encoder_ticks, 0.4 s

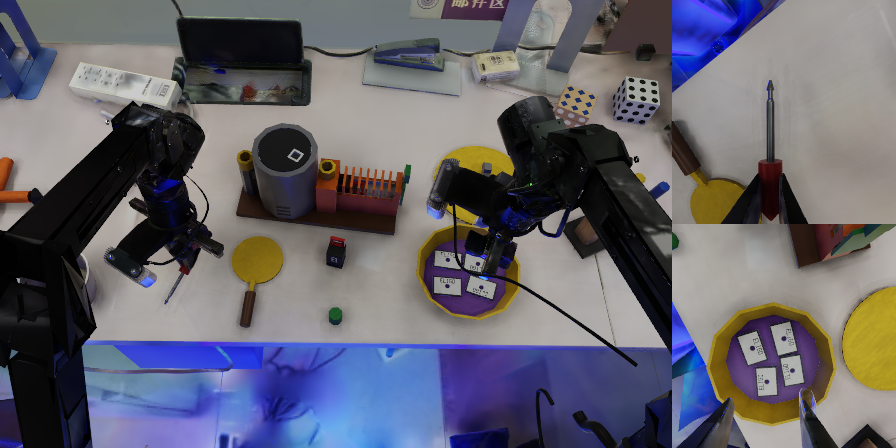R joints 15 98 89 -70 -10 -53, 337 -196 152, 13 22 -97, 92 -39 3, 42. L joints -12 123 103 -83 3 -156, 348 215 59, -27 0 -96, 56 81 -16, 15. Camera -11 8 840, 47 -2 -88, -2 -100 1
2215,3161,3056,1257,1934,1444,42,1906,3448,3216,1105,2081,274,15

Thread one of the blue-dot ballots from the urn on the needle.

2256,3195,3027,1268,1988,1399,43,1885,3338,3091,1231,2113,447,0
